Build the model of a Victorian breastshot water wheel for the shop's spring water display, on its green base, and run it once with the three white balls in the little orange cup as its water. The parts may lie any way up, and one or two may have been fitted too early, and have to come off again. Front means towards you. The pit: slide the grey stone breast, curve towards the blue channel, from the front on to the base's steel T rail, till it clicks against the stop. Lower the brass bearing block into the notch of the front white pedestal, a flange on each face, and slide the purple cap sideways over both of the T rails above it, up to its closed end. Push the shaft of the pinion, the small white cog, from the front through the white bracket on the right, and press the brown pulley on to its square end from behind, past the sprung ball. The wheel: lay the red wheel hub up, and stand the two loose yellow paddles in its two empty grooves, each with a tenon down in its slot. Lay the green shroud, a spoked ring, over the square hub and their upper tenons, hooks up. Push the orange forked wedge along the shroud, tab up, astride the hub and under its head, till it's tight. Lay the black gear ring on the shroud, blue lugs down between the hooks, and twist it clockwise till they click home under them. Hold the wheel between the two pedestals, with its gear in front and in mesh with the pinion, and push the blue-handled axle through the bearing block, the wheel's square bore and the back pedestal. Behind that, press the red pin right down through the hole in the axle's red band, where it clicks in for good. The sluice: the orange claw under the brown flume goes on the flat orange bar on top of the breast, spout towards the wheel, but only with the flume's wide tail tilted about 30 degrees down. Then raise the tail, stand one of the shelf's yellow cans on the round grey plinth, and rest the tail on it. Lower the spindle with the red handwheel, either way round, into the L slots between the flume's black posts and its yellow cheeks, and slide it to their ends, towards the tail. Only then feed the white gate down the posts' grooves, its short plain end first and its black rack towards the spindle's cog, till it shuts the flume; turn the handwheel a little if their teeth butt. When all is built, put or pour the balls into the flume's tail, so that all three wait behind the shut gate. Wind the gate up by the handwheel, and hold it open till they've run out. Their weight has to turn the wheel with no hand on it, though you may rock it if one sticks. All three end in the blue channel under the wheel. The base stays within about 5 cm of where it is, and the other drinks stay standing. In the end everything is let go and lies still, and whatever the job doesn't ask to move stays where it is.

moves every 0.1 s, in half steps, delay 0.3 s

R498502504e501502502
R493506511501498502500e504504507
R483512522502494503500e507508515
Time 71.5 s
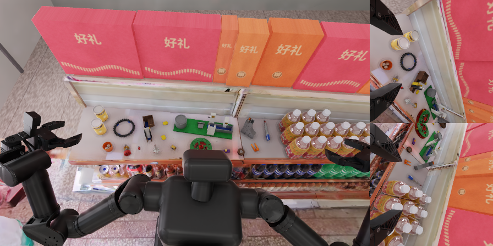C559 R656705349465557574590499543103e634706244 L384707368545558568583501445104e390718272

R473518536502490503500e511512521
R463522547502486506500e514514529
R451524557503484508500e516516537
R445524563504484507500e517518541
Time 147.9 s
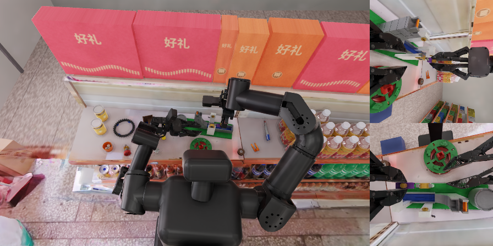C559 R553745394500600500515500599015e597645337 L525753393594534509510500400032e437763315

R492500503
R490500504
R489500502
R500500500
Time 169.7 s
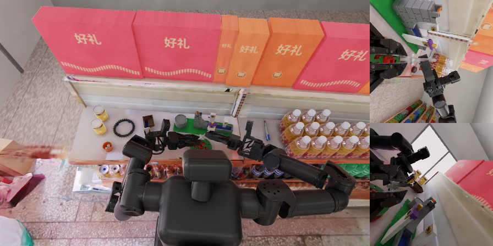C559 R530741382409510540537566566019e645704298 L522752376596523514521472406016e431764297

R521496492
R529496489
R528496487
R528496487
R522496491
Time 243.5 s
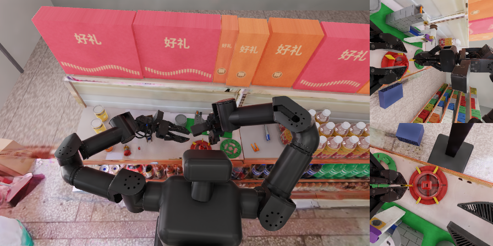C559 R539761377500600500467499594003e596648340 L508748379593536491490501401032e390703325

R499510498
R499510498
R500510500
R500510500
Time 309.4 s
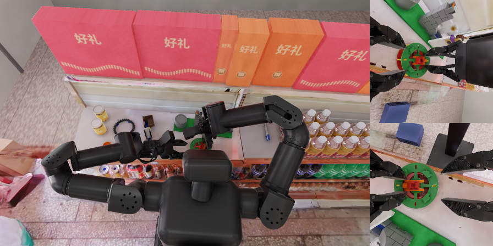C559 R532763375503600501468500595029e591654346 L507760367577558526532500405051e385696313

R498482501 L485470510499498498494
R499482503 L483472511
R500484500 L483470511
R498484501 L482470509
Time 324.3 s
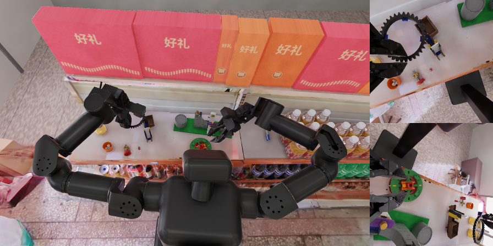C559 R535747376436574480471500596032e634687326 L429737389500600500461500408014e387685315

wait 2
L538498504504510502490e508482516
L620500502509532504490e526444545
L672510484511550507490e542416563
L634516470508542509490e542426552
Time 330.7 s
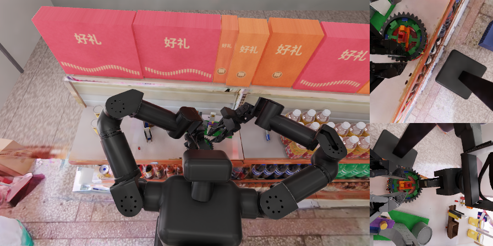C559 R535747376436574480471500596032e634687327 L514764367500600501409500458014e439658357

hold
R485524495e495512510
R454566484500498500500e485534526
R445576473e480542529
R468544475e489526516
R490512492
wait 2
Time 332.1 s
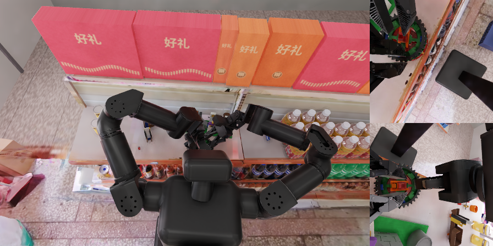C559 R527758373436574480470499595032e631693330 L514763367500600501409500458014e439657357

R495508496
R495510496
R495512496499498498500
R495512496
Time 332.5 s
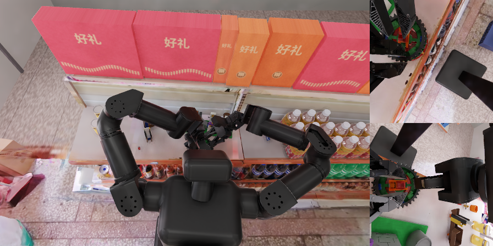C559 R526759373436574480470499595032e631693331 L514763367500600501409500458014e439657357

R498508497
R502506499
R502504499
hold
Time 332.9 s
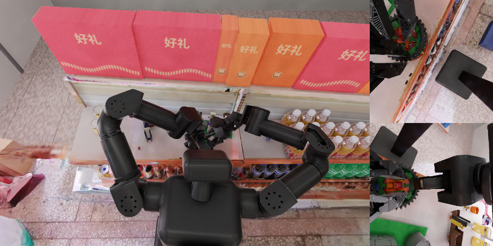C559 R525760372436574480469499595032e630693332 L514763367500600501409500458014e439657357

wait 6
R497504499
R494506499
R496506498
R496504498
R494506499
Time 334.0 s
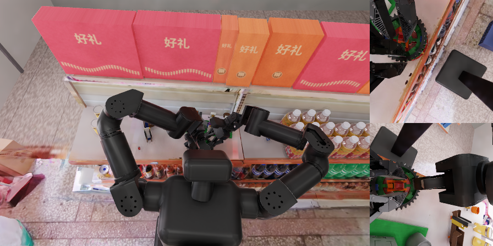C559 R525761372436574480469500595032e630694332 L514763367500600501409500458014e439657357

R494506499
R496506498
R494506499
R494506499
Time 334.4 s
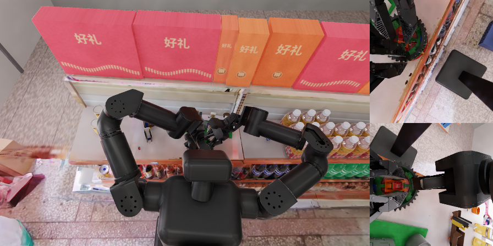C559 R524762372436574479469500595032e629694333 L514763367500600501409500458014e439657357

R496506498
R500500500
hold
hold
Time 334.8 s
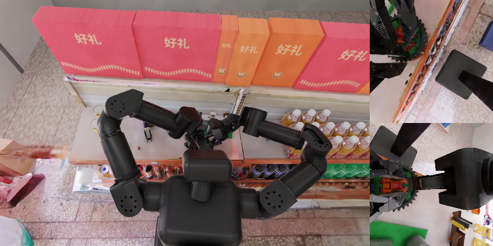C559 R523763372436574480469500595032e629694333 L514763367500600501409500458014e439657357

hold
R506494501
R509490504
R506490506501500502478
R500494504501500502478
R498496501501500502484
R498496501501500502485
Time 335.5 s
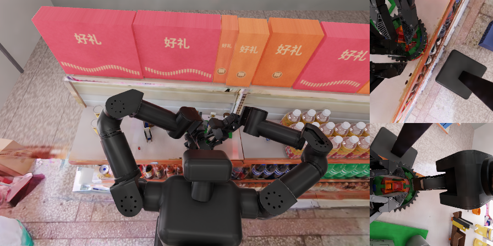C559 R524762372437574479469500595030e629694333 L514763367500600501409500458014e439657357

R498496501501500502485
R498496501500500500485
R498496501
R498496501
R498496501
R498496501
R498496501
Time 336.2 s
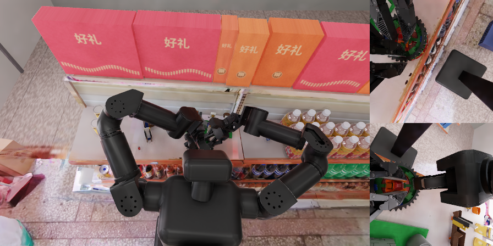C559 R524762372437574479469500595027e629694333 L513763367500600501409500458014e439657357

R498496501
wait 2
R498498501501500502514
R498498501501500502510
R500498500500500500507
R502504499
R502504499
R502504499
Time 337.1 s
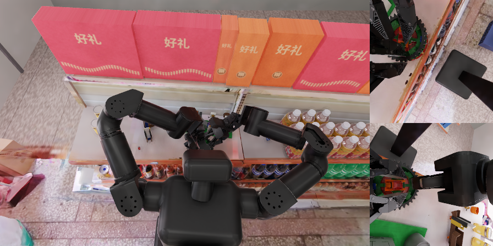C559 R524761372436574479469500595035e629694333 L513763367500600501409500458014e439657357

R502504499
R502502499
hold
R502500499500500500475
R502500499500500500475
R502502499500500500482
R500502500500500500490
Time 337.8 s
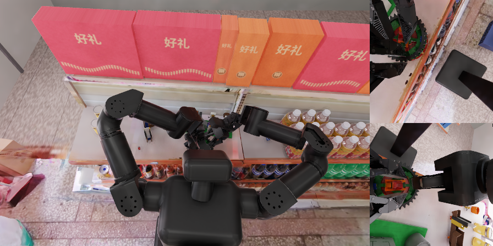C559 R524761372436574479469500595032e629694333 L513763367500600501409500458014e439657357

R500502500500500500490
R500502500500500500490
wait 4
L500504500
L500506500
L499506506499514503490
L495504510499526503490
L495504510500524500490
L495504510500522500490
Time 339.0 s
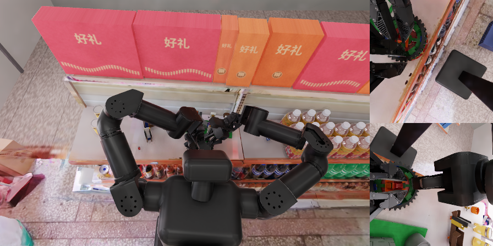C559 R524761372436574479469500595022e629694333 L513764367499600501409500459014e439658357

L496504512500520500490
L496504509500518500490
L496504509500516500490
L496504509500516500490
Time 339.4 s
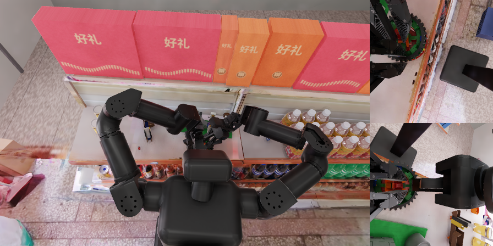C559 R524761372436574479469500595022e629694333 L513764369499600501403499476014e438658357

L498504508500516500490
L498504508500514500490
L497504507500512500490
L499504506500512500490
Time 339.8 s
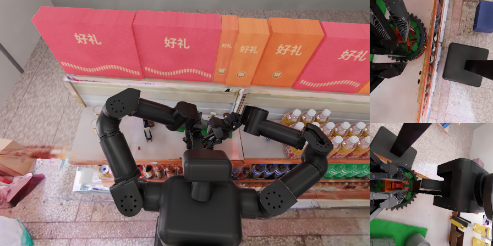C559 R524761372436574479469500595022e629694333 L512764371499600501401499489014e438659357

L499504506500510500490
L499504506498510501490
L498504508500512500490
L498504508500514500490
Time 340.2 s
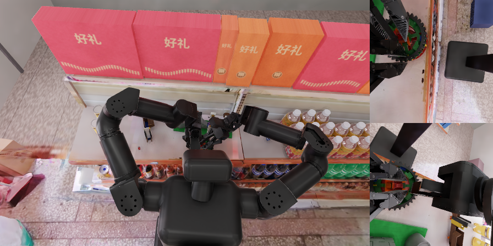C559 R524761372436574479469500595022e629694333 L512764372499600501400499498014e437660358

L500504507500512500490
L499504506501512502490
L499504506501512502490
L499504506501510502490
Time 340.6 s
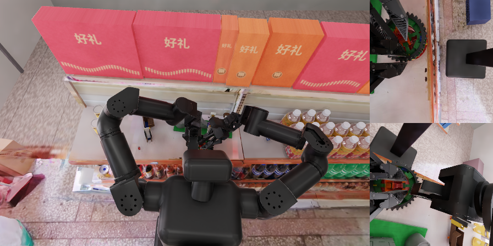C559 R524761372436574479469500595022e629694333 L512764373500600501400500507014e438661358

L499504503
L498504501
L500504500
L500504500
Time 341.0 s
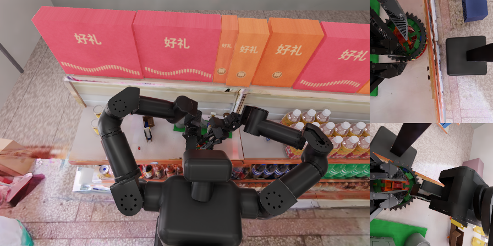C559 R524761372436574479469500595022e629694333 L512764374499600501401499514014e438662359

L498504501
L498504501
L500504500
L500504500
L500502496500490500490
L499500491499480498490
L499500487499476498490
L498500485500474500490
L498500489500486500490
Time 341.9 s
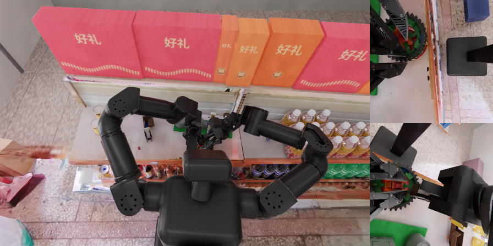C559 R524761372436574479469500595022e629694333 L512764374499600501400499509014e438661359

L500500496500496500514
L499500498500500500507
hold
hold
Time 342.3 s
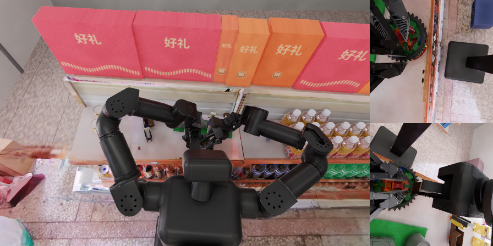C559 R524761372436574479469500595022e629694333 L512764372500600501400500496015e437660358

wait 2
L500500496500490500500
L502498492500482500500
L502498489500482500500
L502496492500484500500
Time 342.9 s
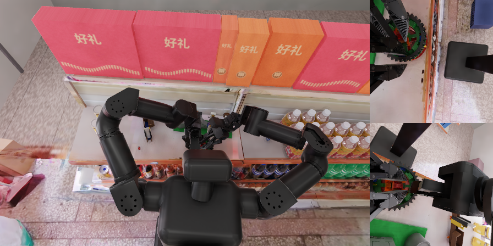C559 R524761372436574479469500595022e629694333 L512764372500600501400500495021e437660358

L501498490500486500500
L504498491500488500500
L504500491499488498500
L505500492500488500500
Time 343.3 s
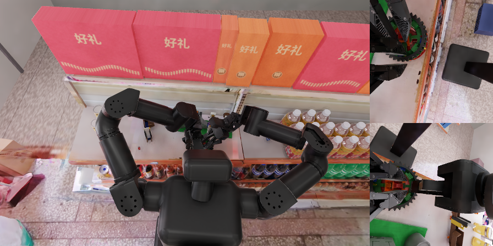C559 R524761372436574479469500595022e629694333 L512764370499600501402500482021e437659357

L502498492498488501500
L503498493500492500500
L503500493500490500500
L502500492500488500500
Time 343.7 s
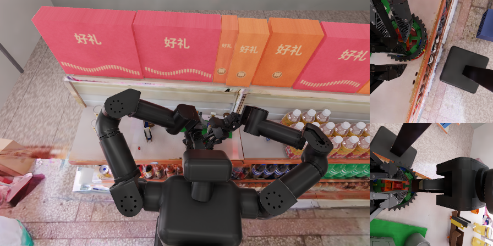C559 R524761372436574479469500595022e629694333 L512764369500600501404500473021e437658357

L505500492500490500500
L505500492500490500500
L505500492500488500500
L502500492498488501500
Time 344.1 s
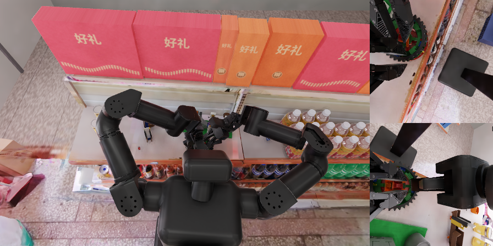C559 R524761372436574479469500595022e629694333 L513764368500600501406500465021e438658357

L503500493498494501485
L502502496500500500485
L501502497500500500491
L501502497500500500493
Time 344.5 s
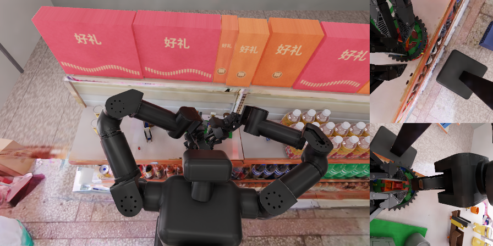C559 R524761372436574479469500595022e629694333 L513764367499600501409500458018e439658357

L501502497500500500493
L501502497500500500493
hold
hold
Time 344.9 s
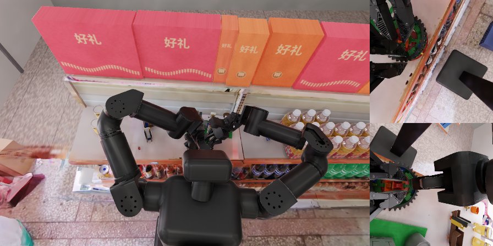C559 R524761372436574479469500595022e629694333 L513764367499600501409500458014e439657357

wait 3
L501504497498500501490
L498504504498516501490
L495504510498528501490
L495504508498518501490
L497504507498516501490
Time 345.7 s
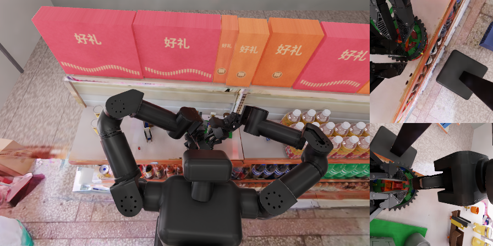C559 R524761372436574479469500595022e629694333 L513764367499600501408500460014e439658357

L498504511500522500490
L496504509499520498490
L498504508499518498490
L498504508500518500490
